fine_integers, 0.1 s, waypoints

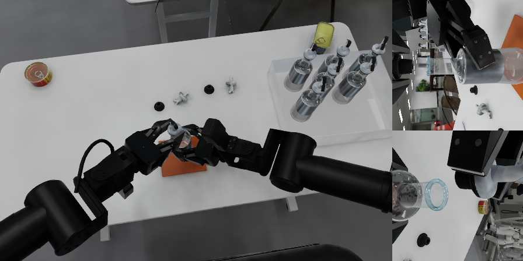R 450 40 84, 47 78 -42, 86 -51 0, 58. L 436 51 197, 57 -75 -33, 80 60 0, 34. Camera 161 39 879, 37 -6 -93, -15 -99 0
45000,4037,8443,-19809,-11209,-12659,5789,43601,5088,19708,8774,17477,-6172,3364

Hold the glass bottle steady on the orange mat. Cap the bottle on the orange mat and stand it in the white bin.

44946,4012,8467,-19803,-11223,-12641,1723,44253,4107,19089,8739,17541,-6289,0
